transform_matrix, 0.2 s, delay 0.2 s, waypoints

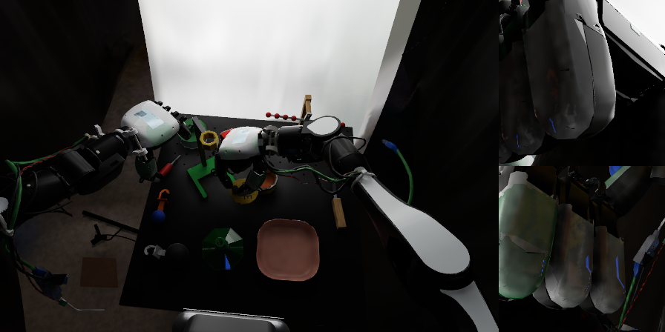R 475 34 60, -69 37 -62, -48 -88 1, 14, tips 39 91 68, 39 52 72, 24 75 5, 40 72 -8, 55 71 -20. L 532 185 93, 1 -36 -93, 86 -48 19, 95, tips 11 -132 82, 13 -12 86, 14 -73 18, 31 -74 7, 48 -74 -3. Camera 138 -16 740, 51 3 -86, 7 -100 1
right matrix: 0.546 -0.475 -0.690 0.475 -0.301 -0.880 0.368 0.034 -0.782 0.007 -0.624 0.060; gripper: 0.014; thumb: 0.039 0.091 0.068; index: 0.039 0.052 0.072; middle: 0.024 0.075 0.005; ring: 0.040 0.072 -0.008; little: 0.055 0.071 -0.020
left matrix: 0.516 0.857 0.006 0.532 0.800 -0.479 -0.362 0.185 -0.307 0.191 -0.932 0.093; gripper: 0.095; thumb: 0.011 -0.132 0.082; index: 0.013 -0.012 0.086; middle: 0.014 -0.073 0.018; ring: 0.031 -0.074 0.007; little: 0.048 -0.074 -0.003

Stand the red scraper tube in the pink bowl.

right matrix: 0.549 -0.473 -0.690 0.477 -0.297 -0.881 0.368 0.036 -0.782 0.003 -0.624 0.062; gripper: 0.031; thumb: 0.039 0.096 0.069; index: 0.039 0.049 0.074
